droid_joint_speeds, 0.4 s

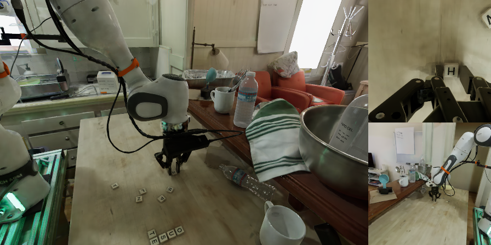R joints -13 14 -1 -139 0 154 -104, 478 -121 13, 0 0 -100, -100 0 0, 30. Camera 283 -593 477, 39 80 -46, 90 -43 3

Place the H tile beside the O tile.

[0.00, 0.00, 0.00, 0.00, 0.00, 0.00, 0.00, 1.00]
